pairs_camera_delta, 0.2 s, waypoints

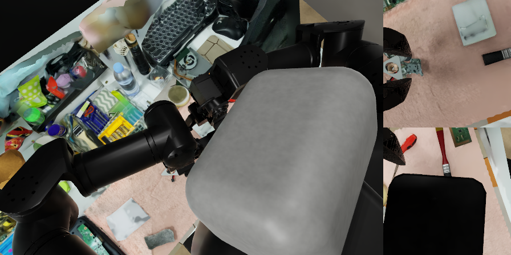R 38 -19 799, 0 21 98, -85 52 -11, 92. L -27 119 840, 0 22 97, 44 87 -20, 37. Camera 886, 0 -22 -97

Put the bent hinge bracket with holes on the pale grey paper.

R: position x=+0 y=+0 z=+0 rotation rx=+0.0 ry=-0.1 rz=-0.2 | L: position x=+1 y=+1 z=+18 rotation rx=+0.1 ry=-0.4 rz=+0.2 grip=+1
